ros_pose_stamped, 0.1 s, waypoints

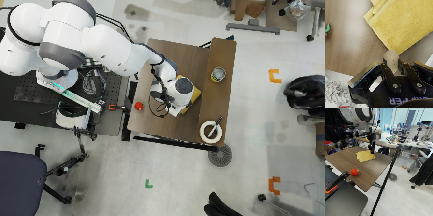R 651 -68 91, 2 -3 -100, 95 32 1, 29. Camera 601 -310 1119, -4 22 -98, 99 16 0
pose: {position: {x: 0.6515, y: -0.0678, z: 0.0908}, orientation: {x: 0.582, y: 0.813, z: -0.008, w: 0.016}}
gripper: {position: 0.0291}

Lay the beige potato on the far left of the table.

pose: {position: {x: 0.6582, y: -0.0267, z: 0.0925}, orientation: {x: 0.506, y: 0.862, z: -0.004, w: 0.025}}
gripper: {position: 0.0004}
